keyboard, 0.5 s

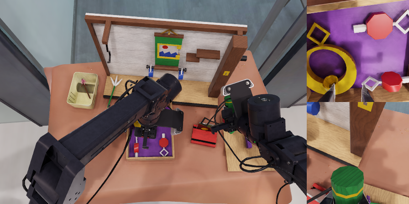R 208 662 240, -15 74 66, 95 -7 29, 26. L -31 750 216, -9 100 1, -11 1 -99, 27. Camera 813, -1 93 37, 100 1 0

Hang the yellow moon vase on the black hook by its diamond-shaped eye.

R> x26 L> d2 f7 s1 e1 j1
